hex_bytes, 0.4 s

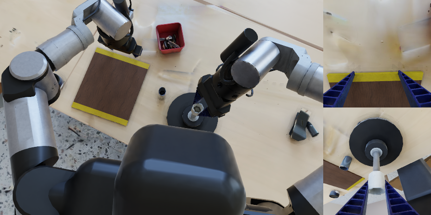R 112 819 176, -30 94 -15, 43 0 -90, 33. L -142 958 427, 5 99 12, 94 -1 -33, 91. Camera 983, 0 98 22, 100 0 0

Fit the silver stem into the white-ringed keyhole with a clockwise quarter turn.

800800800800800800FFF7FA802855800800800201
